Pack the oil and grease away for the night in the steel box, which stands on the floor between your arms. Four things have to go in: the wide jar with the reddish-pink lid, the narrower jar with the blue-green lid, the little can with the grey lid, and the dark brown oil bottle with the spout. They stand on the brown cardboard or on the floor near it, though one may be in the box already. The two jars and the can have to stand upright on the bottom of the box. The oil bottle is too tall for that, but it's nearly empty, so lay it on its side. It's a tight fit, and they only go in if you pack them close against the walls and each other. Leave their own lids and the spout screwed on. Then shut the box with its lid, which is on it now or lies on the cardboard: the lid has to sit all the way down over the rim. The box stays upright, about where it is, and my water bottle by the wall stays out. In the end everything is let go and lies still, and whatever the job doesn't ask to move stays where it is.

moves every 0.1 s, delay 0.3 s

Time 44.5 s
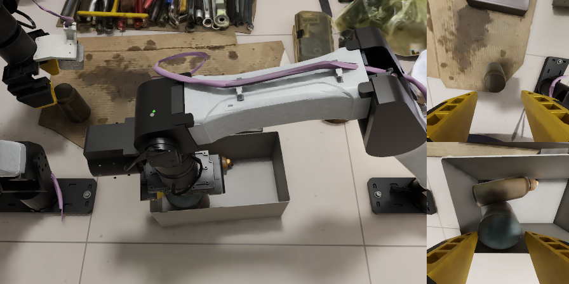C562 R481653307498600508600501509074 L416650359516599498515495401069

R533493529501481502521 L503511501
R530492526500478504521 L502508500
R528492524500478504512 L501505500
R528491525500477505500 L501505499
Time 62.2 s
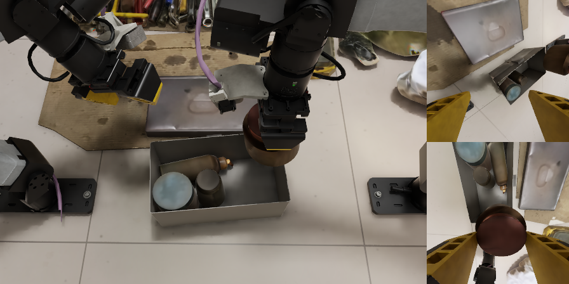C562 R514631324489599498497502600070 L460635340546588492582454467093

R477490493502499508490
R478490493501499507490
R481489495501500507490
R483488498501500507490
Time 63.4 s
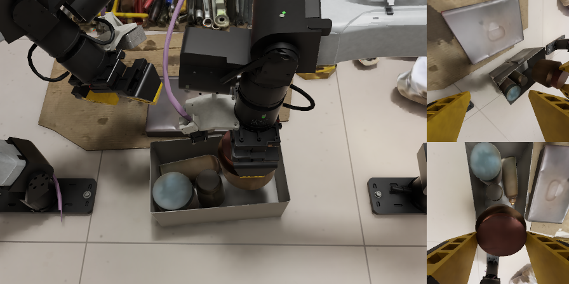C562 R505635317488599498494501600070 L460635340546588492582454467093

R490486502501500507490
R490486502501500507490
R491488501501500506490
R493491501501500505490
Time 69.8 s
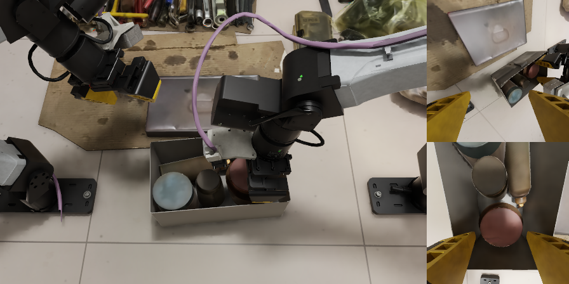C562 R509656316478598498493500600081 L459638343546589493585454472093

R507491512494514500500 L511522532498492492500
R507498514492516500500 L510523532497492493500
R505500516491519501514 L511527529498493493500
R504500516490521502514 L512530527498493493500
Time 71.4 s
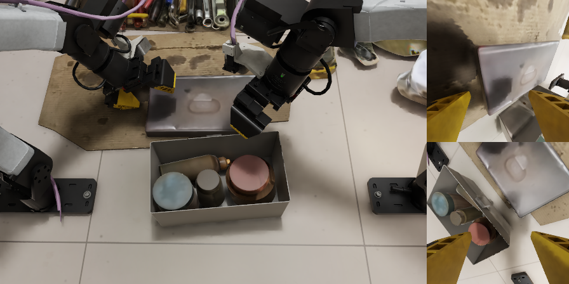C562 R511646338464593493557527578094 L461667364553585498585447498093

R496511523488526506500 L502501498
R496513524488527506500 L502500498
R496515525488527505500
R496517525488527505500
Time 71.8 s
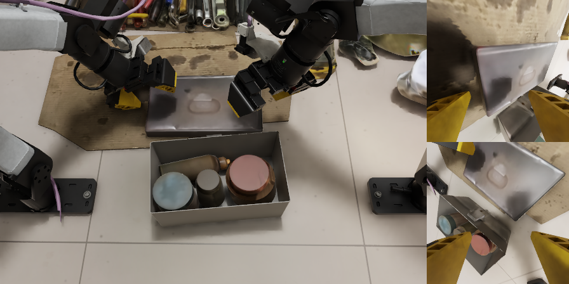C562 R512649346457590495575539554094 L462667364554584498584446499093

R496518526488527505500
R496521525488526505500
R495523525488526505500
R494526519491519504500
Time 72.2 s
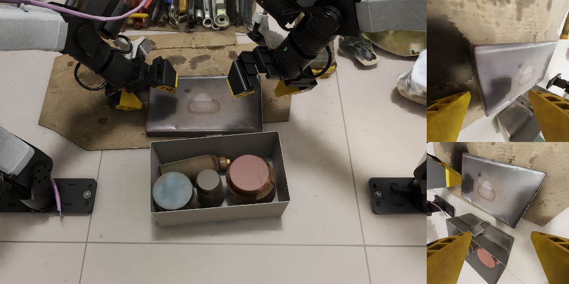C562 R512651352452588497583546531094 L462667364555584497584445499093

R493526512494513503500
R492524508496508502500
R493520506498506502500
R494518506499504502500
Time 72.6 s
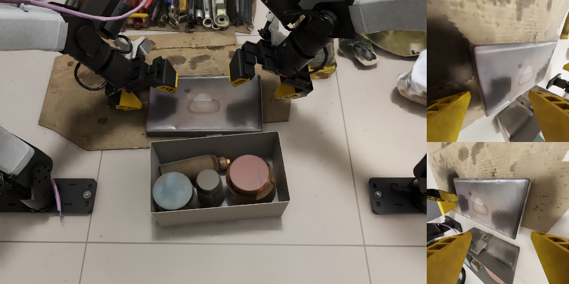C562 R512658359449586501586551503094 L462667364555584497584445499093

R496515504499503501500
R496514503
R496515503
R497516502
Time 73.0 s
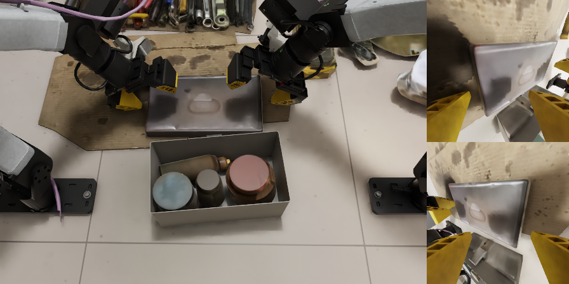C562 R511663360447585502585553498094 L462667364555584497584445499093

R498518501
R498515500
R499512500
R499509500
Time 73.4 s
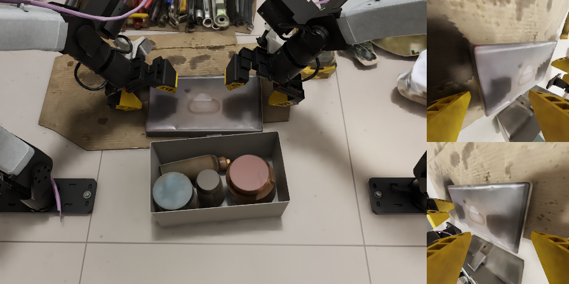C562 R510665361447585502585553497094 L462667364555584497584445499093

R499509500
R500509500
R500509499
R501508499
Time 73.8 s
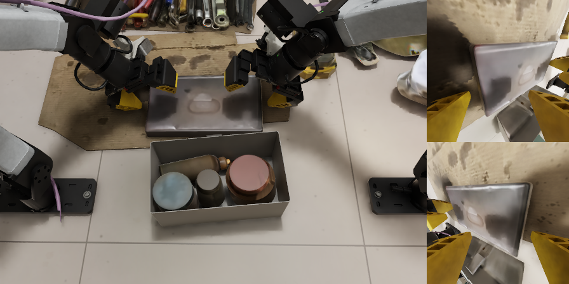C562 R510666362446584502584554497094 L462667364555584497584445499093

R500505499
hold
hold
hold
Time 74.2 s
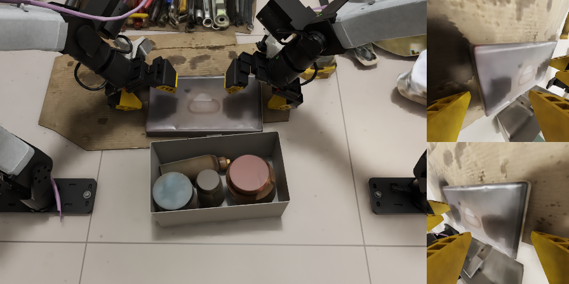C562 R510668361447585502585553496094 L462667364555584497584445499093

hold
hold
R497501502 L504502501
R494502504 L508503502500501501500
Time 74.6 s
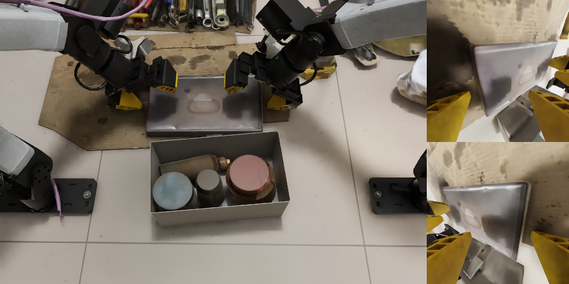C562 R510668362447585502585553496094 L462667364555584497584445499093

R490501505 L512503503
R486497507 L513501507
R483494508 L514496512502498499500
R483494507 L515494514503498499500
R485494505 L514494513503498498500
R486493504 L513495511503498498500
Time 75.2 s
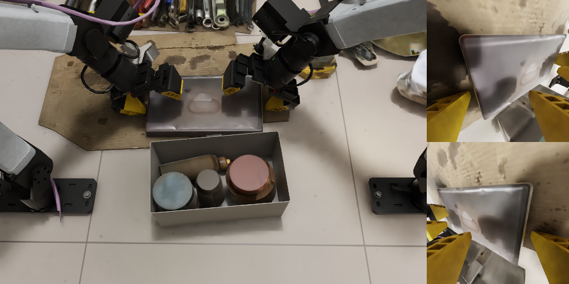C562 R508670362448585501585552494094 L465669361553585493585447498093

R484491504503499504500 L515492510504499496500
R481488505504498506500 L517490511504500494500
R479484505504497509500 L518486511505501492500
R477480506505496511500 L519483512505502489500
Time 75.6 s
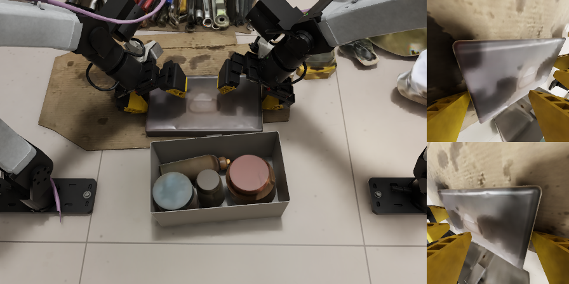C562 R507670363449586501586551493094 L466669363551586494586449500093

R476476507506496513500 L519480512506503488500
R475472507507495515500 L520477513506504486500
R474462504507495516500 L520467509506504485500
R474451500507495517500 L520457506507504485500
R475439500507495516500 L520445505506504485500
R476430499506495515500 L520436506506504485500
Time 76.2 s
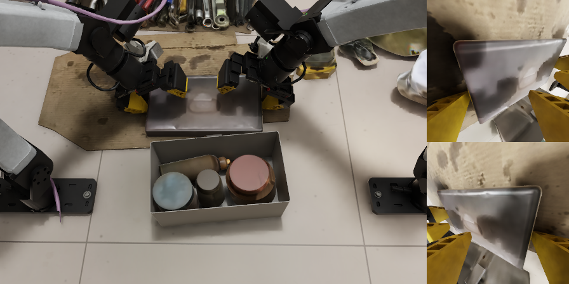C562 R507670363450586501586550493094 L466670363551586494586449500093

R476422499505495514500 L520429506505505486500
R475433501505495514500 L519443505504505487500
R476429500506495514500 L519440504504505487500
R476425499506495514500 L519436502504504487500
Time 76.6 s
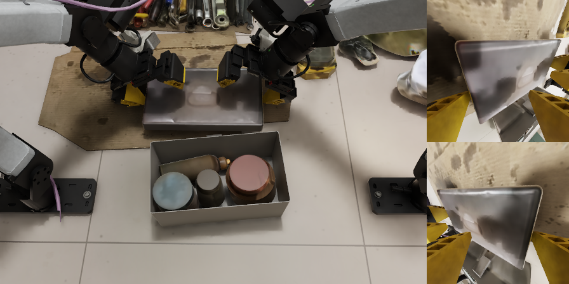C562 R507663363448585502585552494094 L466661363552585496585448499093

R476432499506495514500 L519443502504504487500
R476426499506495515500 L519438501505504486500
R478430487507494516500 L522441490505504487500
R481429476507493516500 L524439478506503487500
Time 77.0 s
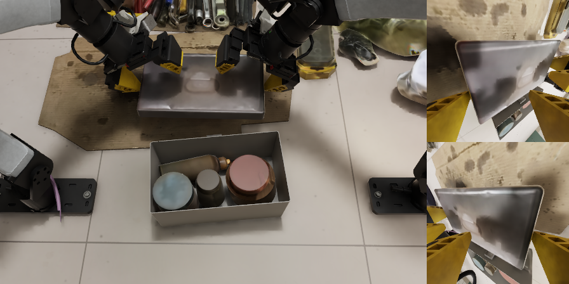C562 R507654363449586502586551494094 L466651363552586495586448500093

R483439463508493517500 L527449465507502487500
R483449459509493518500 L528459461508500487500
R482461466508494519500 L527470470507498488500
R481469468508495519500 L529478472505497488500
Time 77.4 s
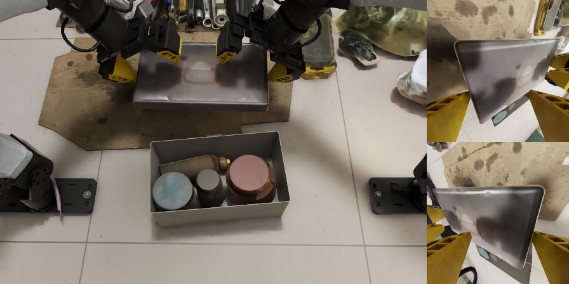C562 R508642359449586501586551495095 L467639359552586496586448497094

R480470471508496519500 L529481475506495488500
R479469474509497519500 L529480479506494487500
R479466473509497520500 L530478478507493486500
R480466473509498521500 L531476479507491486500
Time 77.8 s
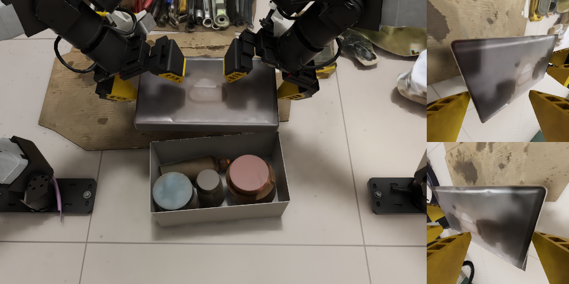C562 R510639345448585501585552500095 L470634344551586497586449495094

R480467475508498520500 L532477480507492486500
R480466473508498521500 L533477479506490485500
R479466474507499521500 L533477480506489485500
R479467473507499521500 L533477479505489484500
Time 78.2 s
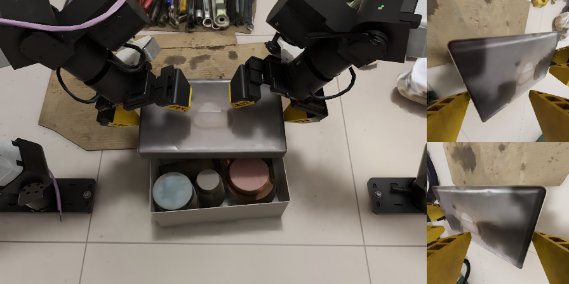C562 R512639334446584502584554504095 L472635331548588499587452493094

R479466477506500521500 L533477483504489484500
R478466483505501520500 L532477489504488484500
R478466487504502520500 L532477493503489484500
R478466490503502519500 L532476496503490484500
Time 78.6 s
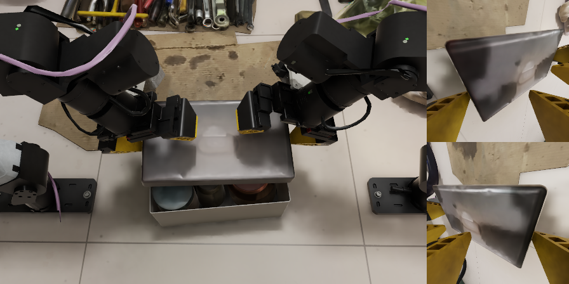C562 R514640323444583503583555509095 L474635319546589502589454493094

R478466492503501519500 L532474498502491483500
R477466495503501519500 L532473500502492483500
R477467495502501519500 L532472500502493482500
R478468494502500519500 L532471500502493482500
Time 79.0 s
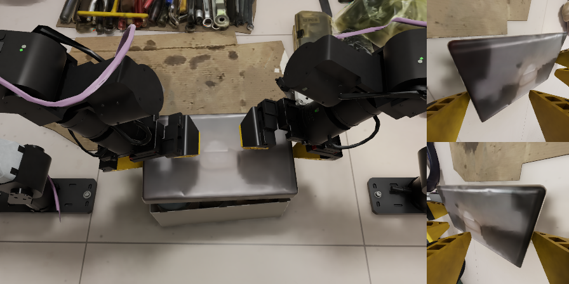C562 R515640317443582504582557510095 L474637314544589506590456496094

R478468493502500519500 L532471498502494482500
R478467493502500519500 L532471497502494482500
R478467494502500518500 L532471499502494483500
R478467497501500518500 L532470502502494482500
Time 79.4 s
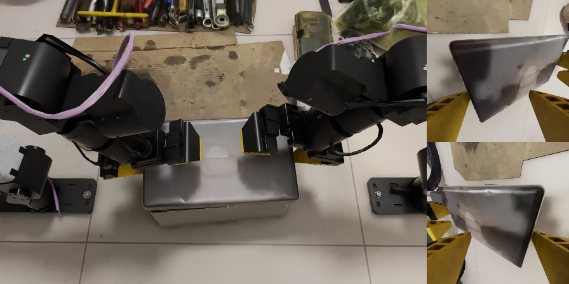C562 R515640315442581505581557510095 L475637311544590508590456497094

R477467499501500518500 L531470504501495482500
R477467500501500518500 L531470505501495482500
R477467500501500518500 L531470505501495482500
R477467500501500518500 L531470505501496482500
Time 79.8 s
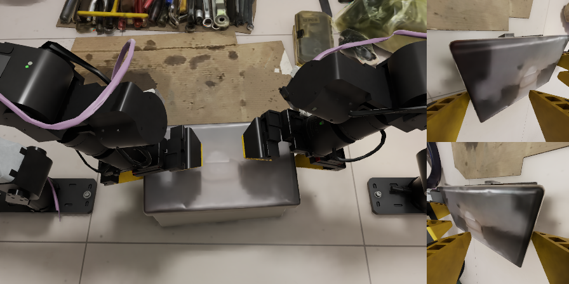C562 R515640313442581505581557511095 L475637310543590509590457498094

R477466500501500518500 L530472504501496482500
R476465499501500519500 L529474503501497483500
R476465499501500519500 L529474502501497483500
R476465499501499519500 L529474502501497483500
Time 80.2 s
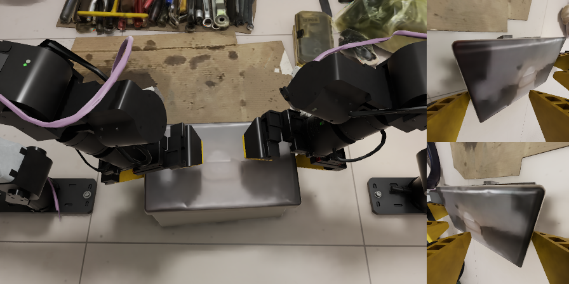C562 R515640314442582506582557510095 L475636310544589509590456499094

R476465499501499519500 L529474502501497483500
R476465499501499519500 L529474502500497483500
R476466499501499519500 L529475502500497483500
R475471501499498518500 L529480504498496483500
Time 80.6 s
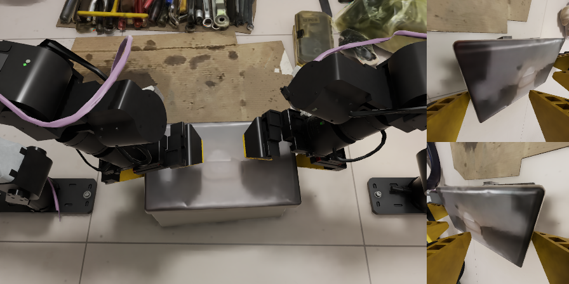C562 R515640314442582506582557510095 L476636310544589510590456499094

R474476504497496518500 L528485505496496482500
R474482504497496518500 L528491503496497483500
R472485501499496518500 L527496502496497484500
R471482497500496519500 L525498499496499485500
R470479497501496519500 L524498498497499486500
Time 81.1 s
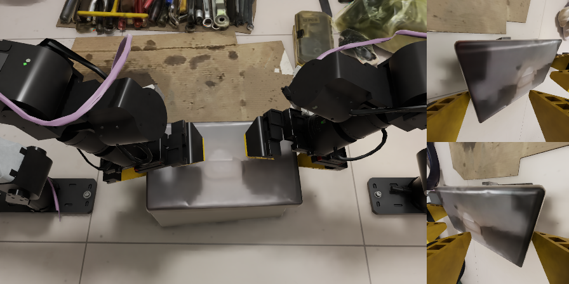C562 R516641315443582505582557508095 L476636311546588511589454500094

R466474499501496520500 L520494499497499486500
R463471501501496520500 L517491501497499486500
R459468504501496520500 L513487504497499486500
R457467507501496520500 L511485507497500486500
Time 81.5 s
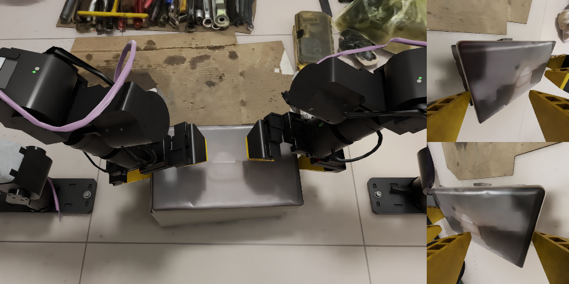C562 R517646315444582504582556507095 L477639312547588511588453502094

R456464508502496520500 L510485508498500487500
R456460507502496521500 L509487506499501488500
R457457505503496521500 L509490503499502489500
R457455505503496521500 L509493502499502490500
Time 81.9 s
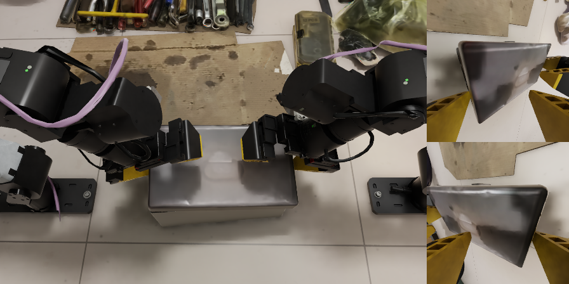C562 R515649316444583503583555508095 L475640314549587511587450504094

R458457504504497519500 L510498501500502488500
R459459504504497517500 L511501501500501486500
R460461504504497515500 L513503500500501484500
R462463505504498513500 L516501500501501482500
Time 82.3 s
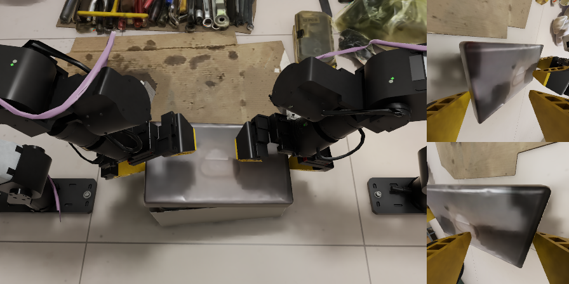C562 R513650317446584501584554508095 L474638315551585510585448505094

R467464504504498515500 L521496500501501483500
R471464504504497517500 L525491501501500484500
R474467504501497519500 L529487503498500486500
R476470505498497520500 L531487503496501487500
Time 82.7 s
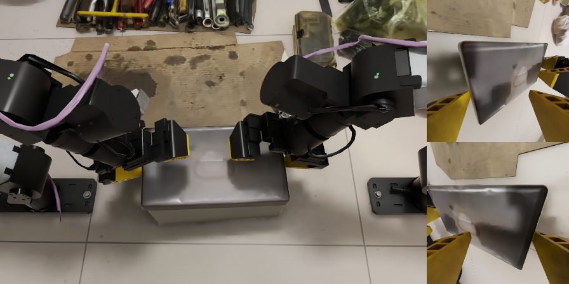C562 R512650318450586502586550508095 L472643315554583509583445505094

R476474504495497519500 L532490503493502486500
R475477503494496519500 L531489502492503485500
R472476502496496519500 L528487500495503485500
R472476499498496518500 L528487496496503484500
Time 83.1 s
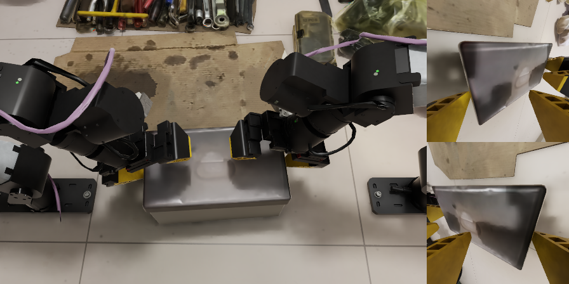C562 R513650318450587500587549507095 L472646315554584508584446507094

R472476496499496518500 L528486494497503484500
R474475494500496518500 L530485492497503484500
R475475493500497518500 L531483490497502484500
R476474491500497518500 L532482488497502484500
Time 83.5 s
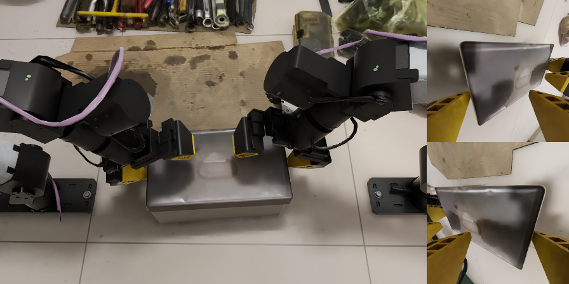C562 R513651319450586495586551503095 L473648316554584504584446510094

R476474492500497517500 L532480490497501483500
R475475495500497516500 L531479494497500482500
R475475497500498516500 L530478496497499482500
R475475497500498516500 L530478496497500482500
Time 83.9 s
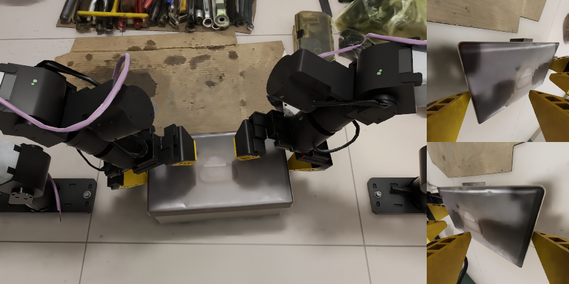C562 R513651318448585494585552503095 L473650315552585502585448509094

R474475497500498516500 L530478496497500482500
R475475497500498516500 L530478496497500482500
R474475497500498516500 L530478496497500482500
R475475497500498516500 L530478496497500482500
R475475497500498516500 L530477496497500482500
R480480497500498513500 L525483496497500486500
R486486497500498509500 L519489496497500489500
R494491497500499506500 L511494495497500492500
R501496497499499502500 L504500495497500496500
R509495497 L495499495497501497500
R517494497499499500500 L487498494497501498500
R521482499 L483485495497501498500
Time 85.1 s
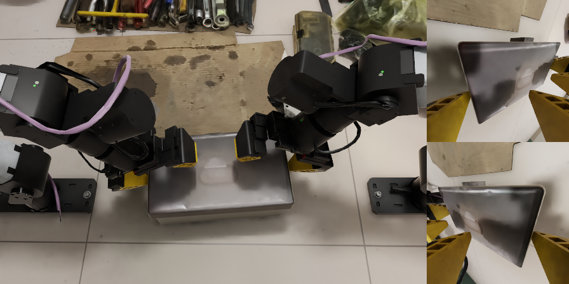C562 R514651317448585494585552503095 L474650314552585502585448509094

R522474500499499497500 L480477495497501501500
R520463501499499495500 L480469497498501505500
R516453501500499496500 L480461497498501506500
R514454499500498496500 L481465497498501507500
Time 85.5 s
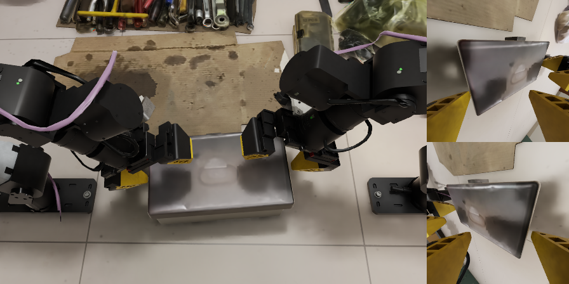C562 R516647316445583493583555503095 L473645314558582502581443510094

R516462498500498495500 L480474497498501509500
R516476498499499494500 L481489497498501511500
R515485498499499493500 L483496497498501510500
R513495498499499493500 L484505497498501510500
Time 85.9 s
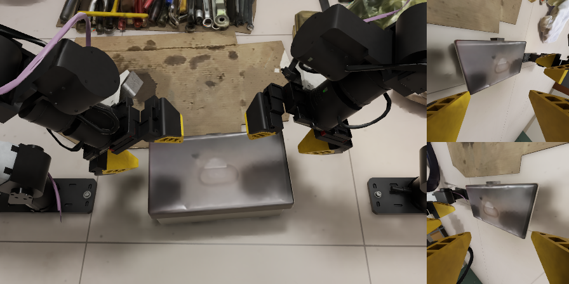C562 R517634317443582494582557503095 L472630314561579502578439510094

R511500499499499494500 L486509497498501508500
R510502499500499495500 L487509497498501507500
R508501499500499496500 L489508497498501506500
R507500500500499497500 L490508496498501505500
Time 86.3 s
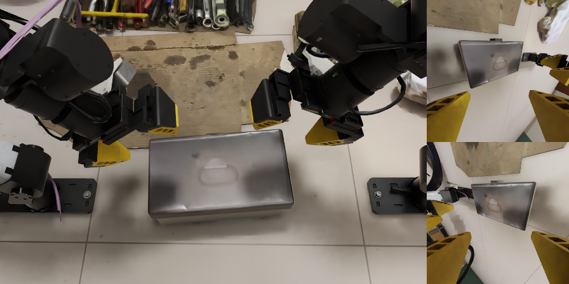C562 R518626317444583493583556503095 L471624314559581502580441510094

R506500500 L491507496498501505500
R505499500 L492506497498501504500
R503499500 L494505497498501503500
L496503498
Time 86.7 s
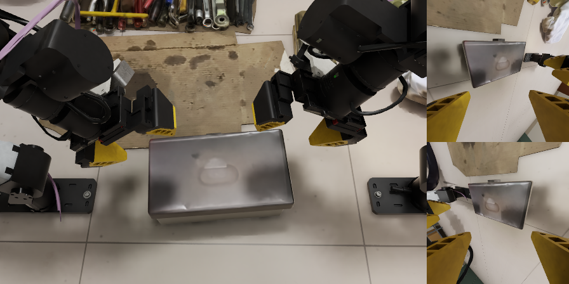C562 R520626317447584493584554503095 L469624314556583502582444510094

L498502498
hold
hold
hold
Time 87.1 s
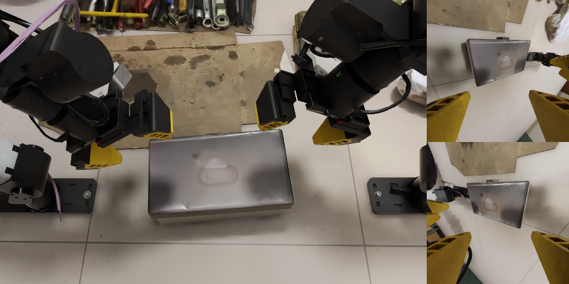C562 R521626317448585493585553504095 L468626313554584500584446510094

hold
hold
hold
hold
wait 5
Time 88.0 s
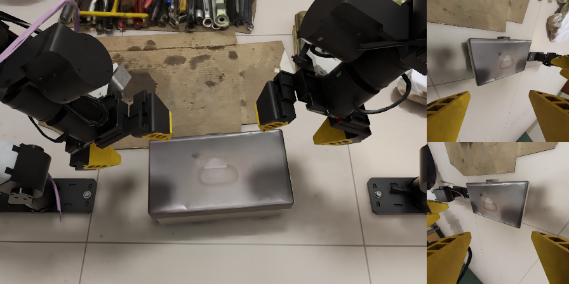C562 R521626317448585492585552504095 L467626313554584500584447511094

hold
hold
hold
hold
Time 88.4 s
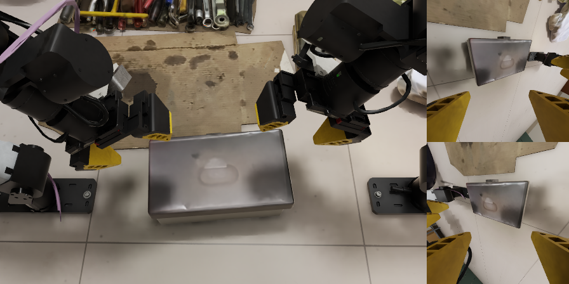C562 R521626317448585493585552504095 L467626313554584500584447510094

done
